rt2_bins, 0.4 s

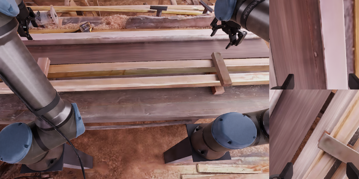R 409 -439 188, 0 -1 -100, -86 -51 1, 87. L 579 470 104, 0 1 -100, 100 -10 0, 87. Camera -111 0 757, 45 -5 -89, -6 -100 3

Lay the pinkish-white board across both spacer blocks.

0 128 128 128 128 128 128 0 144 131 111 128 128 139 1
